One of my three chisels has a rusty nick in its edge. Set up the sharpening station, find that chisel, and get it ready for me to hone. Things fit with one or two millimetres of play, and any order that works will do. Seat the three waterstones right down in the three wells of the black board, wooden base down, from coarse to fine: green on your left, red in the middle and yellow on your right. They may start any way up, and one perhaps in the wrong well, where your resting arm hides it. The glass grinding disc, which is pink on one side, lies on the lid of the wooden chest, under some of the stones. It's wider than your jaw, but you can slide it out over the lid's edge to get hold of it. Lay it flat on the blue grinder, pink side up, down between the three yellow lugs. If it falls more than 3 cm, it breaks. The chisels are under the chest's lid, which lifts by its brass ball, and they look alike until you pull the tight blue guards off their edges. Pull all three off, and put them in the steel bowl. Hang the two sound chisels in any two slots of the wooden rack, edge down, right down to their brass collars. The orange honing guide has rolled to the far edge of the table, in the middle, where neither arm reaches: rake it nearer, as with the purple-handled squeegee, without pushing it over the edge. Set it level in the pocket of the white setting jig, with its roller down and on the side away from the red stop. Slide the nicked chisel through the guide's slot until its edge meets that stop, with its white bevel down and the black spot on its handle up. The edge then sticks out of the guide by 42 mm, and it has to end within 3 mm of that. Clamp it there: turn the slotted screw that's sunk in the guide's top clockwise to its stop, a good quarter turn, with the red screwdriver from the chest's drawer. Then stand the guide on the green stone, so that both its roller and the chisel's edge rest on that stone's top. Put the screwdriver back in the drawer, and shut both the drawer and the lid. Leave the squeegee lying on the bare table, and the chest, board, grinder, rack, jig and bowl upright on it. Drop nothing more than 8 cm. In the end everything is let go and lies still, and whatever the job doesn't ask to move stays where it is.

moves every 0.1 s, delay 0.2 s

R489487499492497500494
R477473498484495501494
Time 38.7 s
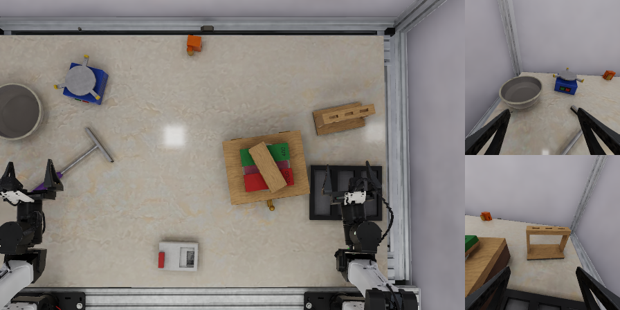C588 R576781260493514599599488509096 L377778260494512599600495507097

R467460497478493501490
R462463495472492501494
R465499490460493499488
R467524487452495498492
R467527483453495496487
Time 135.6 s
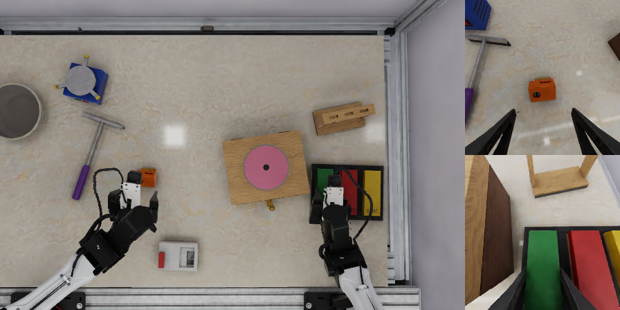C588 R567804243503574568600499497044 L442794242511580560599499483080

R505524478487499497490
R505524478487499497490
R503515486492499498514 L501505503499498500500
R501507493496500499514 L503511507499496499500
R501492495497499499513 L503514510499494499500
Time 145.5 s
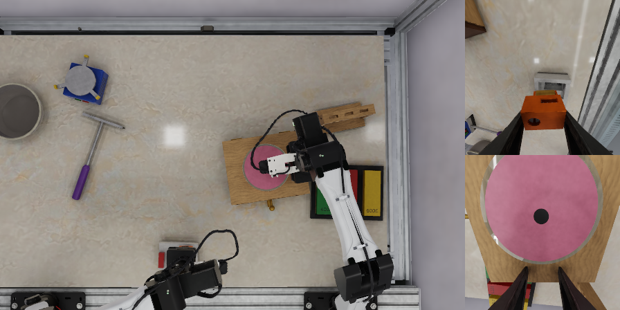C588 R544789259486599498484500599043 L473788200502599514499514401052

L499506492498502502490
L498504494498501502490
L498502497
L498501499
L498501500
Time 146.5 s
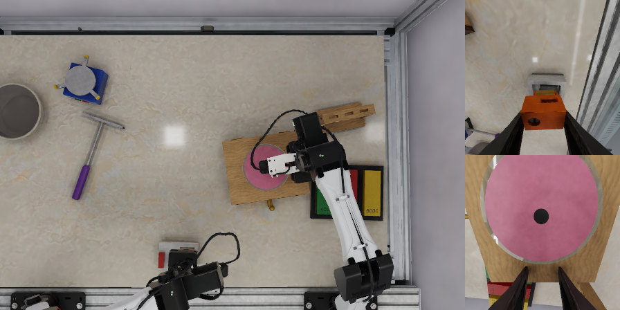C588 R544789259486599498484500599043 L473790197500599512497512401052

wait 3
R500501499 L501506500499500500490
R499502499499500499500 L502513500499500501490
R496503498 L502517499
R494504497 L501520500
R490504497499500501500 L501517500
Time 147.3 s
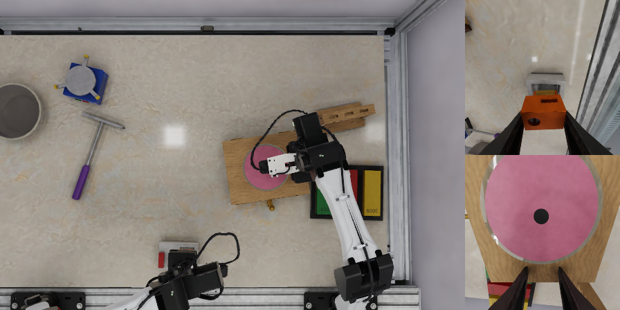C588 R544789259486599498484500599043 L472792197498599511497511401052

R486504497498499502500 L503512501
R479504495498499504500 L504508498499501499490
R471503493497498505500 L502507494
R466503493497498505500 L502506491497501500490
R465503493497499506500 L501507490497501500490
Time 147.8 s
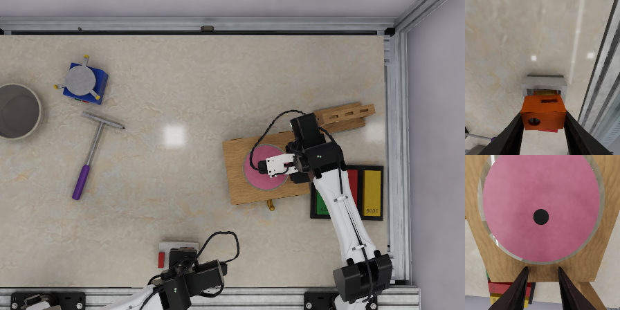C588 R542789259489599498484500599043 L472795197498599510497510401052

R467503495497500506500 L501507491494501500490
R468503496497500506500 L500508492491501501490
R467503496497500506500 L501509495488501501490
R466503496498500506500 L501509498485500501490
R466503496498500506500 L503507504488499499490
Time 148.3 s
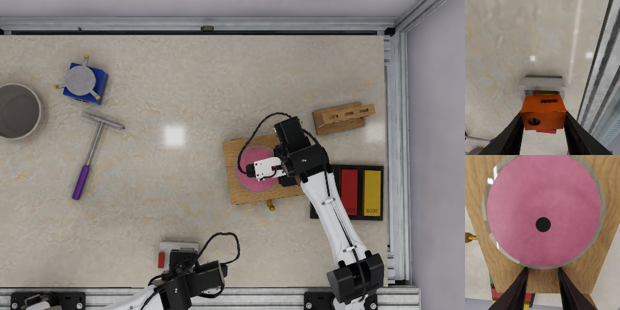C588 R535789257489599498483500599043 L472797195497600507495507400052

R466503496498500506500 L503507509492498499490
R471503497498500506500 L503506508496499499490
R472503498497500507500 L503506507499499499490
R474503498497500507500 L502508506
R473503498498500506500 L501509506501498500490
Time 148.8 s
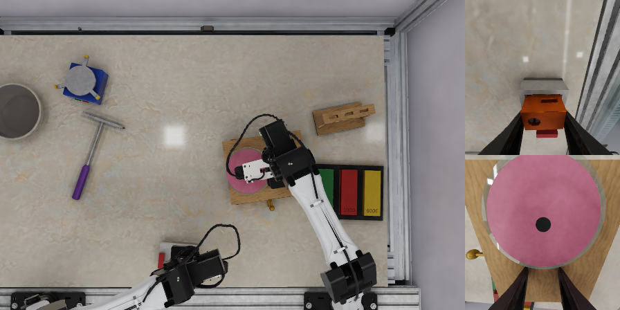C588 R529789256489599498483500599043 L473798196498600498495498400052

R476503498498499506500 L501509506
R475503498498499506500 L500510505
R476503498498499506500 L499512503500499501490
R475503498498499506500 L498514502499499502490
R475503498498499506500 L497515501499499503490
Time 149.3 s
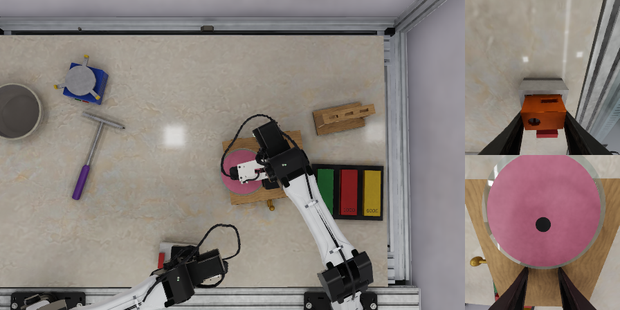C588 R526789255489599498484500599043 L473798196498600498495498400052

R477503499498499506500 L497515501499499503490
R480503499498499506500 L498515501499499503490
R482503499498499506500 L498514501
R483503499498499506500 L497514501499499502490
R483503499498499506500 L497515501499499502490
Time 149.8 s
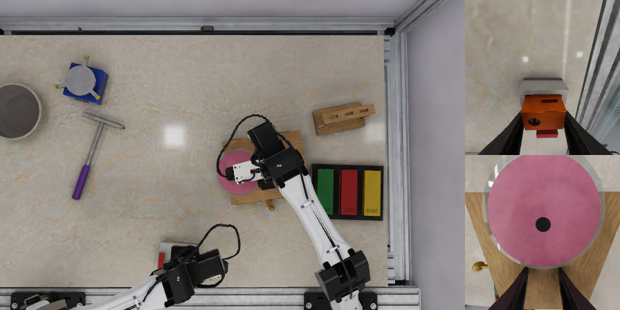C588 R524789255489599498483500599043 L473798196498600498495498400052

R483503499498499506500 L498514501
R483503499498499506500 L498514501
R483503499498499506500 L497514501499499503490
R488495500499500505500 L499503501500499501490
R492487500499500504500 L500491500500500500490
R497479501499500503500 L500487501503502499490
R501471502500500502500 L501482502506504497490
R503470501 L501481503508504496490
R506475499 L501481503508503496490
R508481497 L501480502509502496490
R509482498499500500500 L500479502509501496490
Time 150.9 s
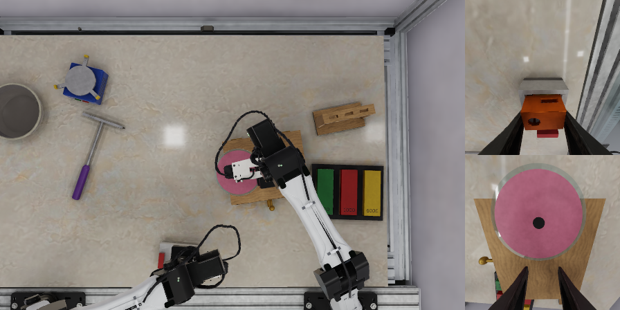C588 R523784256488599499483499599043 L472798196497600500493500400052

R508481500 L500478502509501496490
R508480501 L500478502509500495490
R507483502 L500479503507500495490
R507487502 L500480503506499495490
R507489502 L500481504505499496490
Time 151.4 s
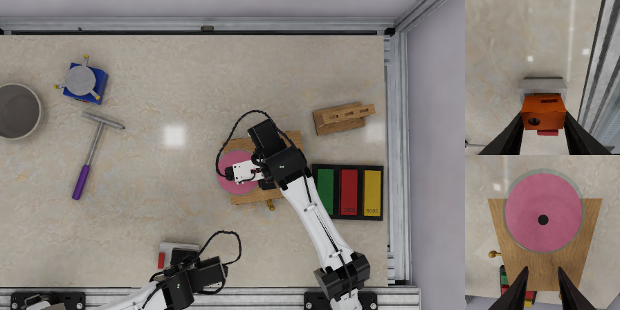C588 R524781255489599497483501599043 L472797195497600506490505401052

R506490503 L500482504505499496490
R506490503 L500482504505499496490
R506490503 L500483503504499496490
R506491503 L501487502503499497490
R503494502 L501495500
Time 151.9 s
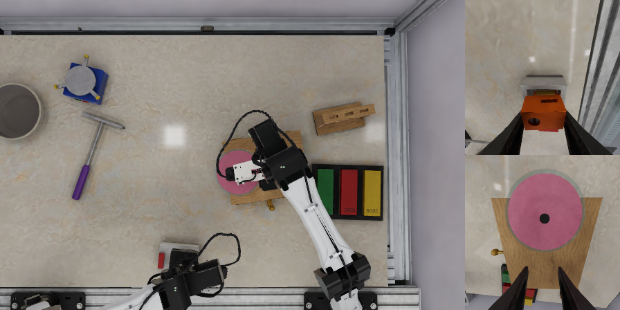C588 R524780255489599497483501599043 L472793196500600509491509401052

R501496500
R499497499 L500504499
R498498500 L500504499
R498499500 L500504499
R498499500 L500504500
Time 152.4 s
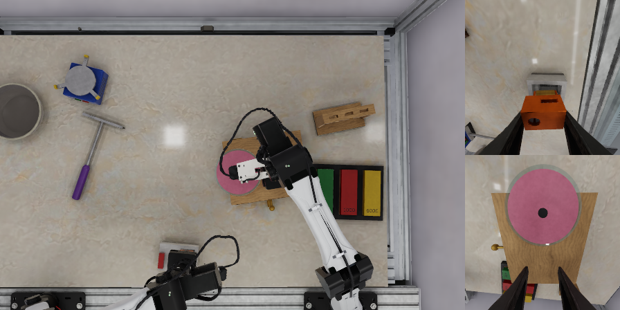C588 R526778256489599498483501599043 L472791196502599511492511401052

R498499500 L500503499
R498499500 L500503499
L500503500
L500503500
L500503499
L500503499
L500503500
L500503500
L500502500
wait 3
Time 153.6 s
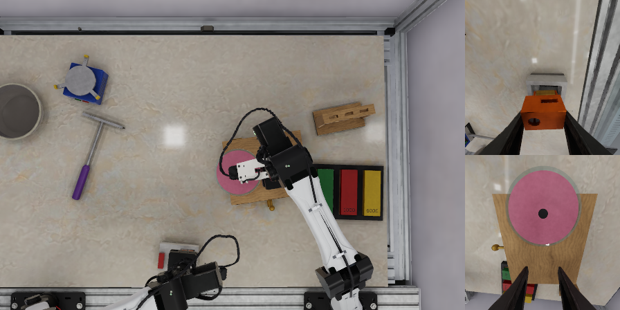C588 R526778256488599497483501599043 L472792196501599510492510401052

L501503499
L501506498501501500490
L501510498
L501514498
L503513498
L504511499
L503508496499501499490
L501507493
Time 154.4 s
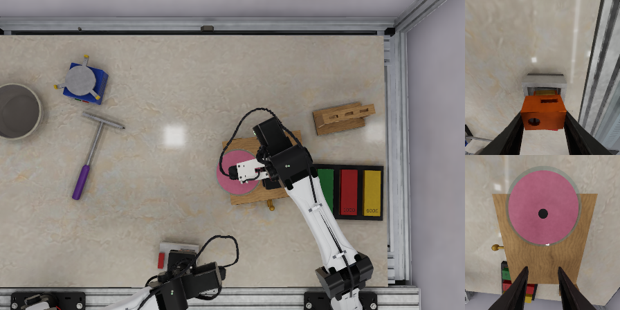C588 R526778256488599497483501599043 L472795196500599510491510401052

L500506490497501501490
L499506488497502501490
L499506490494501501490
L498506492491501501490
L499507494488501502490
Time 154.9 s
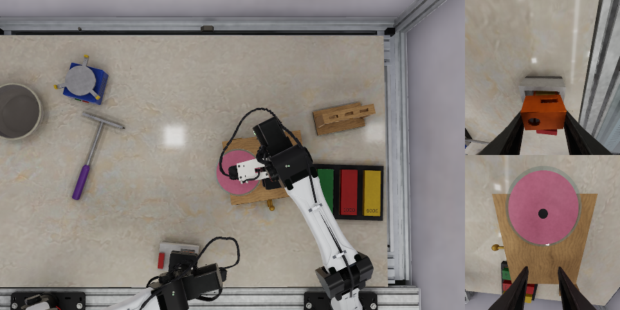C588 R526778256488599497483501599043 L472796195500599510490510401052

L500508497485500501490
L502507502487500500490
L502507505491500500490
L502507506495500500490
L501508506499500500490
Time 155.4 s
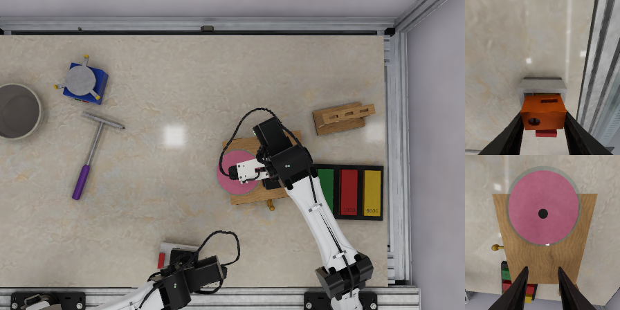C588 R526778256488599497483501599043 L472797195500600500491500400052

L501508504
L499508502500500501490
L497509501499500502490
L496510499
L496510499
L496510499
L496510500
L495510500
L496510500
L496510499
L496510499
L496510499
L497506500499500501520
L499503500499500501520
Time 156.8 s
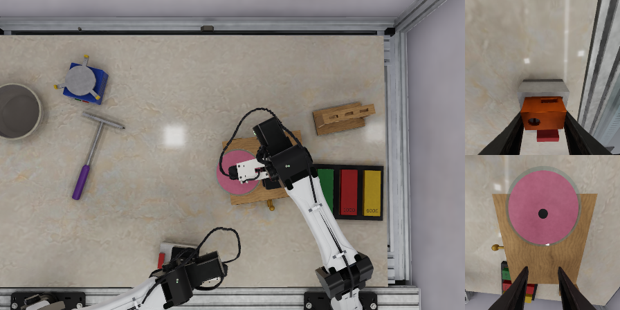C588 R526778256488599497483501599043 L473799195499600499490499400052

L499481500500500500519
L501457501500501498500
L505450509502503491500
L505451516504506485500
L502462521505509481494
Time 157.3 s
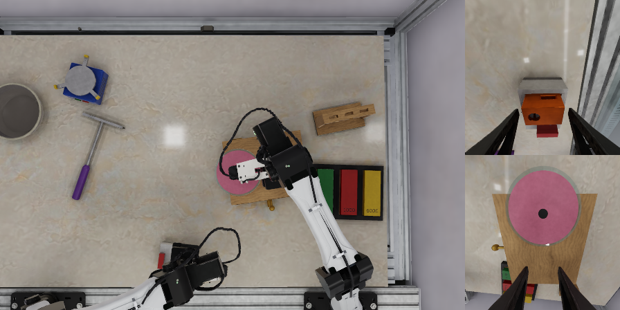C588 R526778256488599497483501599043 L474794196500600500490500401071

L502469526506511476494
L509476529507512473491
L516479529509514470495
L522479530511515469493
L524478530514516468500
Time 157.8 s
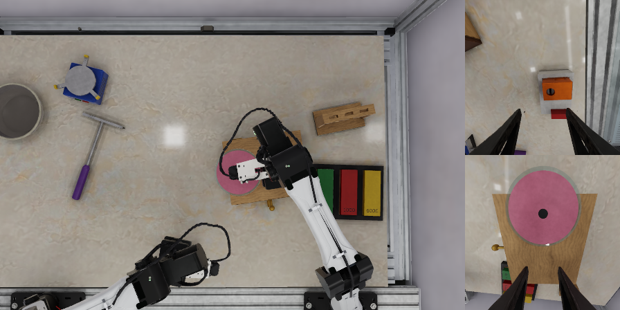C588 R526778256488599497483501599043 L470787204518598504482507402061

L526477531516516468494
L526476531518516468500
L527475532520516468494
L526474533521515468495
L526471533523515468493
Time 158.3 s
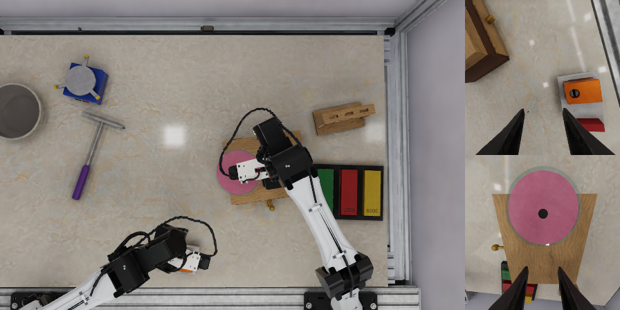C588 R526778256488599497483501599043 L472789213543589511472525407054

L526469533524515469495
L526467532526514469495
L525466532528514470500
L523466531530513471495
L522466532531512473500
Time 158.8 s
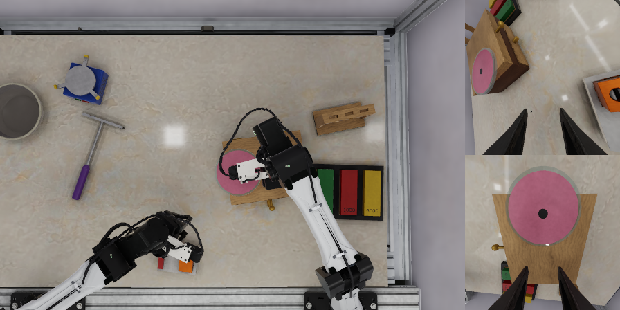C588 R526778256488599497483501599043 L475790222565573520469550419045

L522468532532512474494
L520474531532511475500
L518479530532510477495
L516479528532510478500
L515475528534509478500
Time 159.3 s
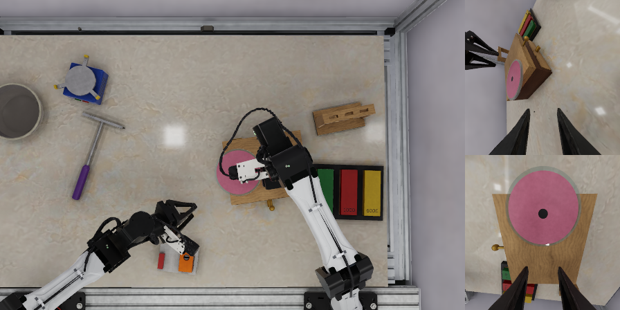C588 R526778256488599497483501599043 L479790232581550530475576440038

L514473527535509478500
L511475524534507480500
L510476520532506482500
L508474517529505484500
L507470512523504486500
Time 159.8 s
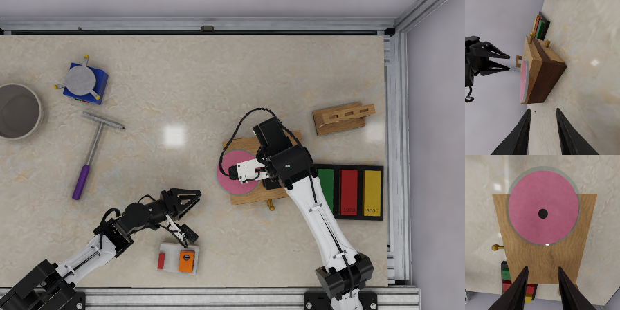C588 R526778256488599497483501599043 L483793241589528535484593466036

L506469512521504487500
L506468512520503487500
L506473514520503488500
L505477515519502489500
L505477514519502489500
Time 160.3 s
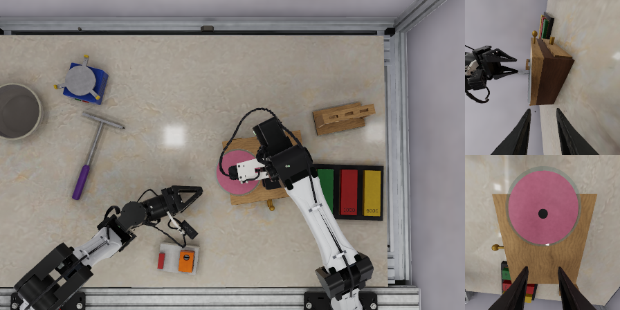C588 R526778256488599497483501599043 L484793243592516536490598483036

L505474512517502489500
L504473508514502490500
L503473506511502492500
L502473506509502492500
L502476506508501493500
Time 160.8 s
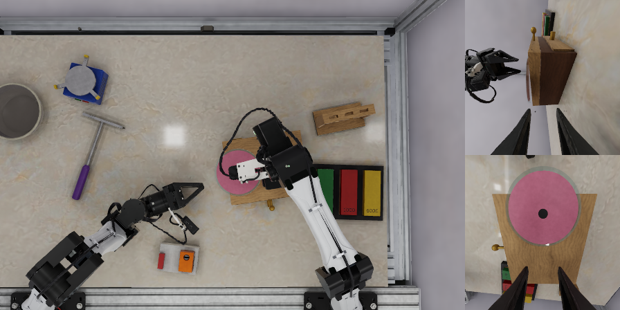C588 R526778256488599497483501599043 L484793246593509536494600492036

L502476506508501493500
L502479505507500494500
L501486502505501496500
L500494501
hold
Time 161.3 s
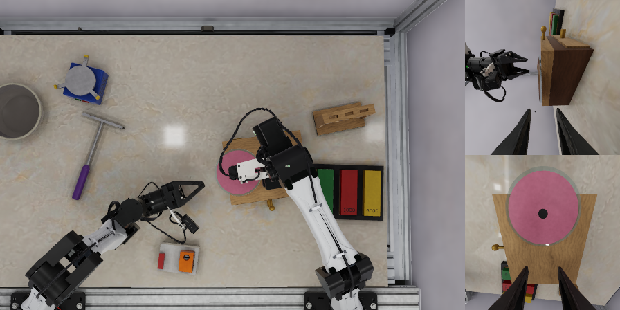C588 R526778256488599497483501599043 L485788247594501535500600499036

hold
L500503500
L500503500
L500503500
L500503500
L500503500
L500503500
L500503500
L500502500
L500502500
L500502500
L500502500
hold
L500502500
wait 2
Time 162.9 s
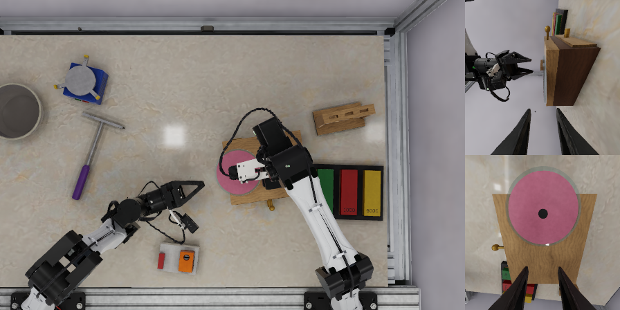C588 R526778256488599497483501599043 L485787247594500535500600500036

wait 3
L509500503
L517500506499499501500
L522500508
L517500505
L515503501
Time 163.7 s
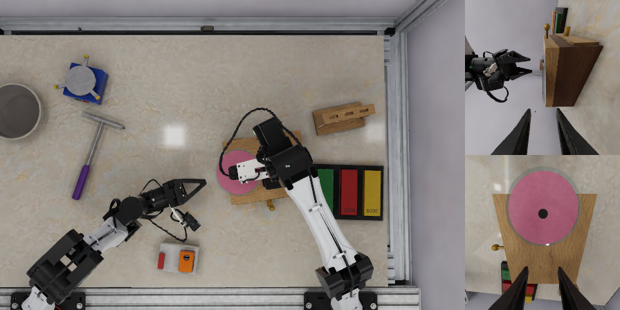C588 R526778256488599497483501599043 L487787250594500535500600500036

L513505501
L514504502
L514501502
L512500501
L512500500
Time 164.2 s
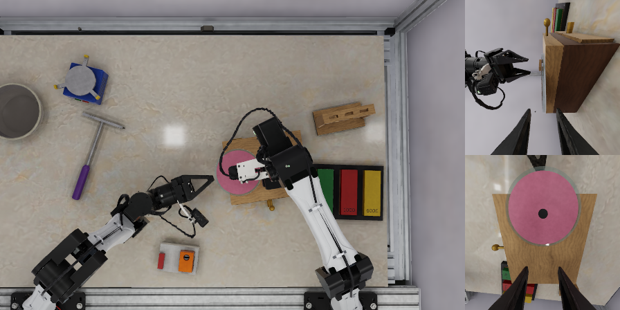C588 R526778256488599497483501599043 L492787251594501535499600499036

L512500501
L511501500
L508500499
L506500498
L504500498
